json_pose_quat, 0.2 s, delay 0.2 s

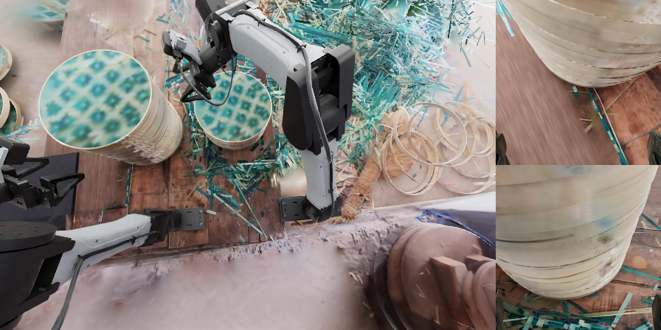R 383 147 156, -23 85 -47, 97 23 -6, 98. L 158 433 170, 51 -27 -82, -44 -90 3, 98. Camera 64 3 569, 17 -6 -98, -9 -100 4
{"right": {"position": [0.383, 0.147, 0.156], "rotation": [0.420, -0.543, -0.664, -0.298], "gripper": 0.098}, "left": {"position": [0.158, 0.433, 0.170], "rotation": [0.081, 0.930, -0.210, 0.291], "gripper": 0.098}}

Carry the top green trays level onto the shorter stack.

{"right": {"position": [0.373, 0.173, 0.150], "rotation": [0.454, -0.480, -0.684, -0.307]}, "left": {"position": [0.165, 0.426, 0.151], "rotation": [0.108, 0.901, -0.270, 0.322]}}
